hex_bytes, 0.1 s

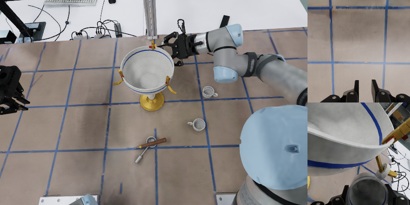R -1 599 519, -84 50 21, -17 -61 78, 56. L -474 508 239, 0 100 0, 3 0 -100, 22. Camera 814, -5 91 42, 100 5 0

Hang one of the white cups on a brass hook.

7FE7F380581480D828D09800800800800800800C02
